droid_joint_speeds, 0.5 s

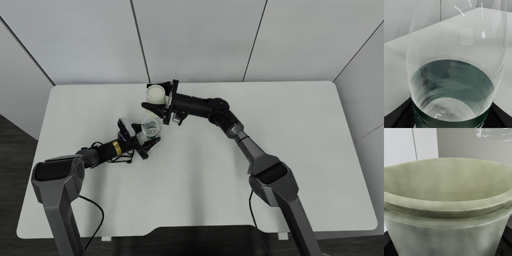R joints 28 154 -136 -71 -56 -110, 494 158 244, 17 98 14, -99 17 3, 59. L joints 7 137 -65 72 -66 -23, 461 170 43, 52 -81 -28, -84 -54 2, 61. Camera 73 31 918, 42 -1 -91, 0 -100 1

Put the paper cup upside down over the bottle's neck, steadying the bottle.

[0.07, 0.17, -0.16, -0.14, -0.01, 0.04, 0.41, 0.00, 0.00, 0.00, 0.00, 0.00, 0.00, 0.42]
